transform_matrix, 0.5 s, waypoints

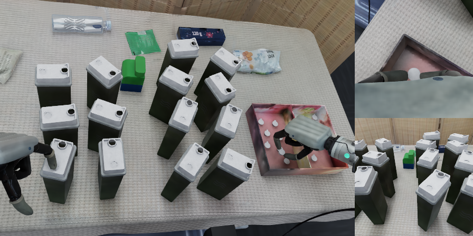R 331 -365 66, -23 36 -90, 86 51 -1, 16, tips -11 99 114, -29 113 142, -31 81 89, -41 86 70, -56 84 59. L 211 263 221, -46 -52 -72, 89 -31 -34, 94, tips -11 71 140, -2 152 148, 13 80 96, 28 85 79, 41 88 63. Camera -5 199 853, 47 -28 -83, -14 -96 25
right matrix: -0.462 0.858 -0.226 0.331 0.777 0.514 0.365 -0.365 0.429 -0.007 -0.903 0.066; gripper: 0.016; thumb: -0.011 0.099 0.114; index: -0.029 0.113 0.142; middle: -0.031 0.081 0.089; ring: -0.041 0.086 0.070; little: -0.056 0.084 0.059
left matrix: 0.050 0.888 -0.457 0.211 0.793 -0.313 -0.522 0.263 -0.607 -0.336 -0.720 0.221; gripper: 0.094; thumb: -0.011 0.071 0.140; index: -0.002 0.152 0.148; middle: 0.013 0.080 0.096; ring: 0.028 0.085 0.079; little: 0.041 0.088 0.063

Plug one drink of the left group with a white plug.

right matrix: -0.462 0.859 -0.221 0.332 0.779 0.512 0.362 -0.365 0.424 -0.005 -0.906 0.080; gripper: 0.002
left matrix: 0.048 0.887 -0.459 0.210 0.800 -0.310 -0.514 0.266 -0.598 -0.342 -0.724 0.219
